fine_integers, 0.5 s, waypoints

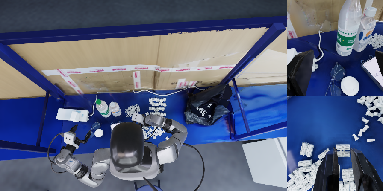R 210 -29 31, 15 42 -89, 94 -35 -1, 18. L 163 281 181, 89 -36 -29, -37 -93 4, 80. Camera -34 -40 1026, 40 -2 -91, -7 -100 0
20972,-2867,3141,-23179,-16066,-5366,1764,16257,28119,18125,22973,-4026,16975,7980

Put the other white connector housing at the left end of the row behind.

26002,-5411,4393,-27558,-9349,-6571,0,16257,28123,18134,22976,-4031,16978,7980
